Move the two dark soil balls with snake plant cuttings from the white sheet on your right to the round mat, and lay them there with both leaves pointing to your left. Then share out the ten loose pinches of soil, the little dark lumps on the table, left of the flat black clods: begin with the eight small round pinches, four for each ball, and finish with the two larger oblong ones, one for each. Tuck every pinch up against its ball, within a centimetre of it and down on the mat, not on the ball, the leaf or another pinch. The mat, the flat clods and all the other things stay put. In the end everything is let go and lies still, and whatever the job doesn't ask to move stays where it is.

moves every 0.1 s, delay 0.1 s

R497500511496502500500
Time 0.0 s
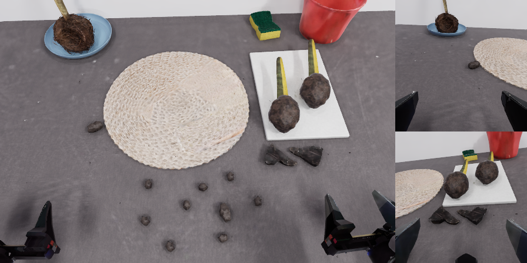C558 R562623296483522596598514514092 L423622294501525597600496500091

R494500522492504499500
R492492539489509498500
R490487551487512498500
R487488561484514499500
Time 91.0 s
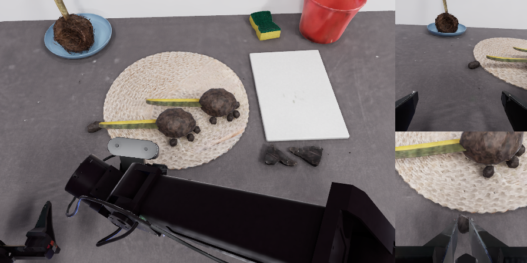C558 R471640319501573568599509489012 L423622294501525597600496500092

R508501537501514502500
R508507533501514502500
R508511527501512501500
R508513520501509501500
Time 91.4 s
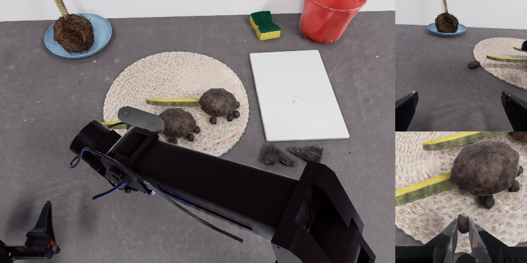C558 R472642332510573567595513472012 L423622294501525597600496500092

R507510516501508501500
R504505513501506501500
R504506509501504500500
R504508506
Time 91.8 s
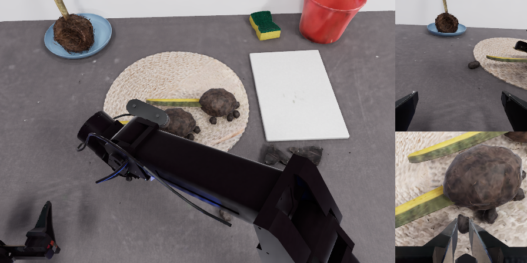C558 R474645337513574566592515465012 L423622294501525597600496500092

R504508506
R503508506
R503508506
R503509505
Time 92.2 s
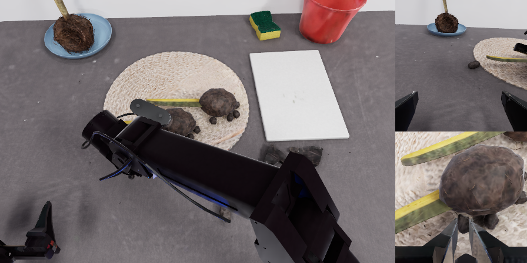C558 R474648339513573567592516464012 L423622294501525597600496500092

R503508504
R502505503
R502503502
R501502501
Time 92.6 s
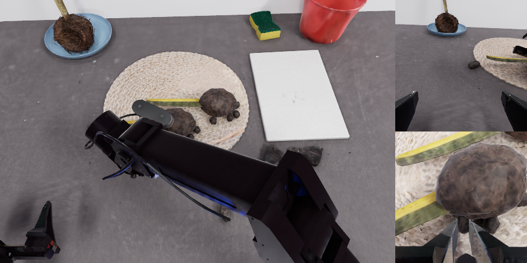C558 R475649339514573567592516464012 L423622294501525597600496500092

R501502501
R501502501
R501502501
R501501501
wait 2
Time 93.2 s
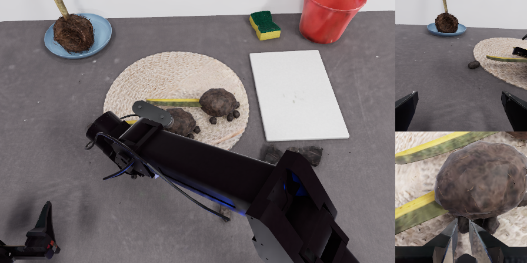C558 R475650340514573567592515464012 L423622294501525597600496500092

hold
R500500500500500499514
R500500500500500500512
R501500500500500500507
hold
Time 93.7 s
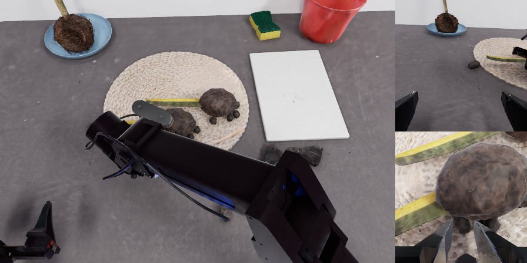C558 R475650340514573567592515464023 L423622294501525597600496500092

hold
hold
R498492495
R496484491
R500475477499493499500
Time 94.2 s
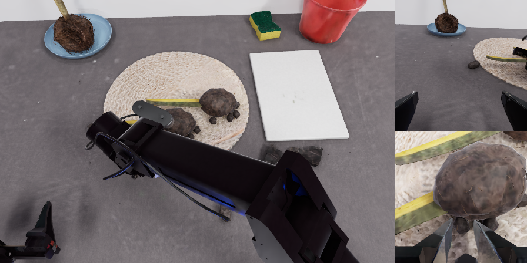C558 R475648339515573566592514464023 L423622294501525597600496500092

R505470467498486497500
R518478457497479497508
R529489451496475497508
R536498450495473496510
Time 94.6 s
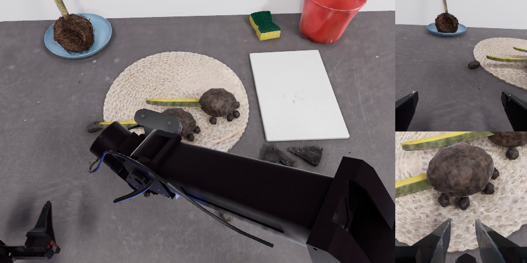C558 R485640322505575566599507485030 L423622294501525597600496500092

R535498451496472497507
R535499451496471498510
R535499450496471498507
R531502456496474498506
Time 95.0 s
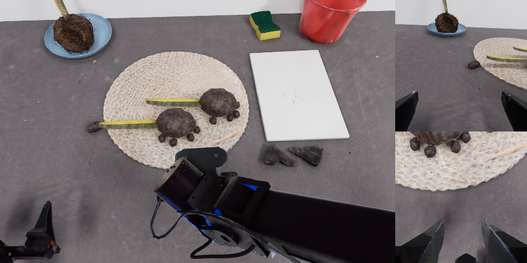C558 R503640302487579559598501520042 L423622294501525597600496500092

R527505461497477497500
R515511477498484499500
R504515491499490500500
R497509499499495502500
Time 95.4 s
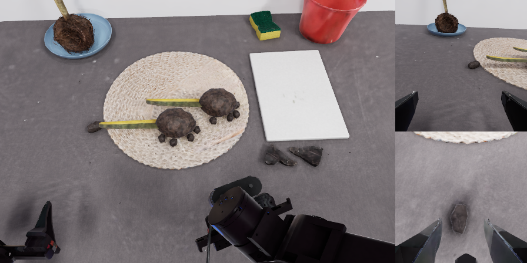C558 R513645292480582553592497539045 L423622294501525597600496500092

R495501500500498503500
R495498500500499503500
R496498499
R496498499
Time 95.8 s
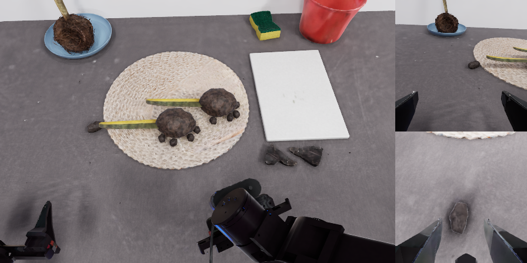C558 R513645292479582553591498540045 L423622294501525597600496500092

R496499498
R497499499
R498499499
hold
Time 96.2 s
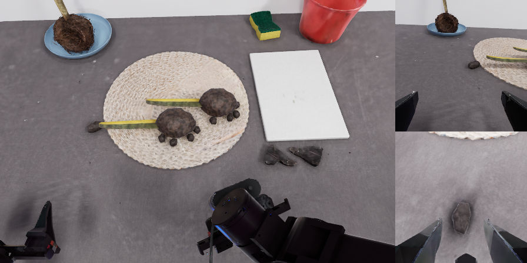C558 R512645292477582553591499541045 L423622294501525597600496500092

hold
hold
R499506502500502500500
R499512504500503500500
R499518505500503500500
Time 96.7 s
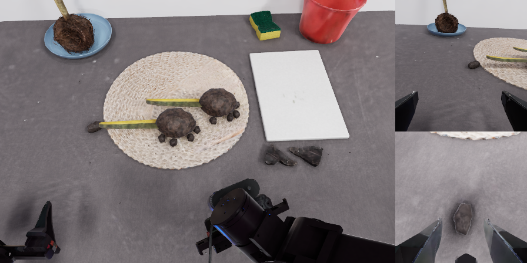C558 R511647292477582552591500541045 L423622294501525597600496500092

R499518507
R500511506
R500504504
R500502503
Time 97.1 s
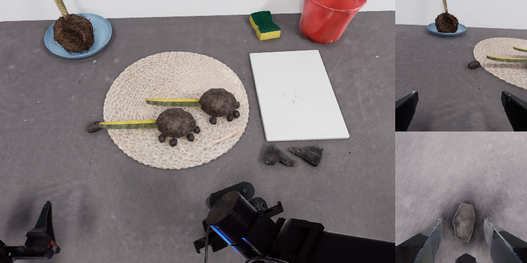C558 R511652293478582553592500539045 L423622294501525597600496500092

R501502502501501499466
R502501501500501499466
R502501501500501499480
R502501501500501499493
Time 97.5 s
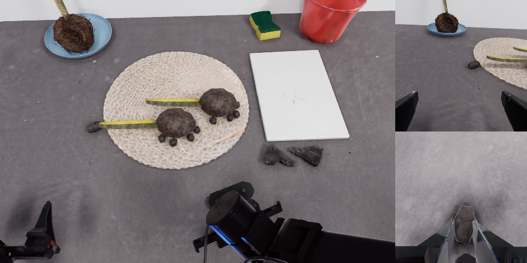C558 R510652294478582553592500539019 L423622294501525597600496500092

R502501501500501499493
R502501501500501499493
R502488501
R502475501
R501480500
R501493499
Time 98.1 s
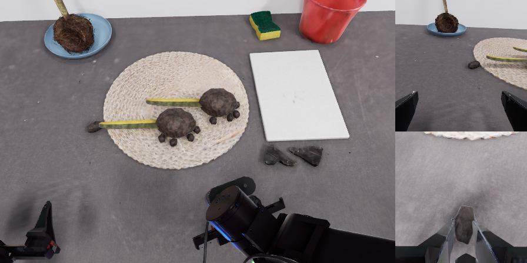C558 R511646295478581554592500538019 L423622294501525597600496500092

R501501498
hold
R499499499500500500494
R499499500500500501495
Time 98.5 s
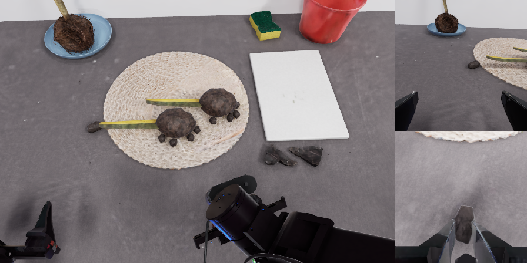C558 R511646294479582553592499538017 L423622294501525597600496500092

R499499500501500500495
R499499501501500501505
hold
hold
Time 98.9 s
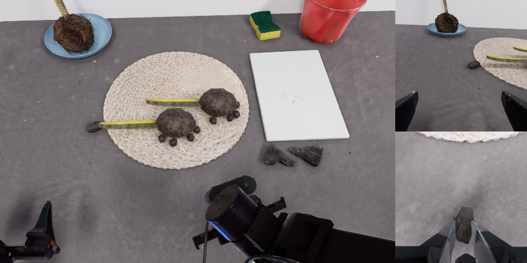C558 R511646294479582554592499538017 L423622294501525597600496500092

hold
hold
R501497509
R501493517
R500490528499501500500
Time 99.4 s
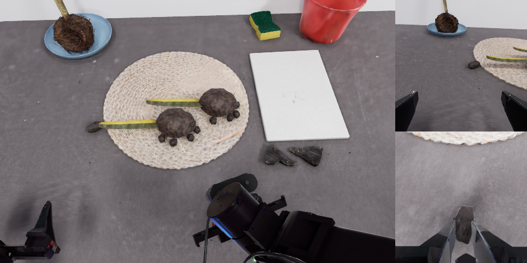C558 R511645298479581554593500536017 L423622294501525597600496500092

R501491532
R502494526
R502496526499499499500
R501497531
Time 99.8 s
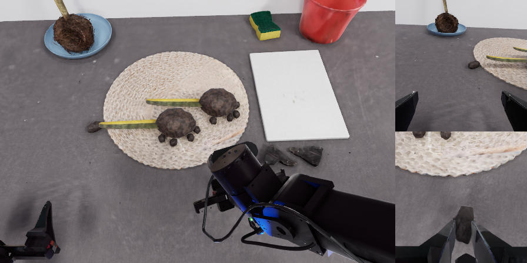C558 R512642309480582554594500535017 L423622294501525597600496500092

R501496533
R501497533500500499500
R501498534
R502499533
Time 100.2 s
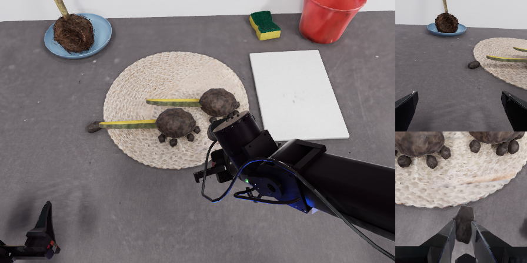C558 R512640323481581555595500533017 L423622294501525597600496500092

R502501534499500500500
R501504534
R501506532
R500510527499499499500
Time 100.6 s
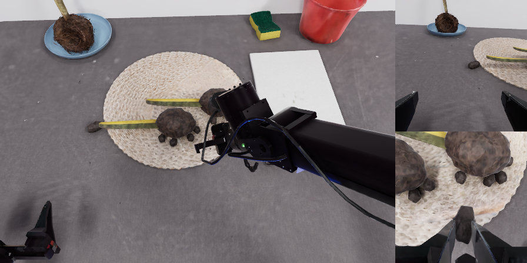C558 R513640337482581555595500531017 L423622294501525597600496500092

R498513521
R497514516499499500500
R497510514
R498507512
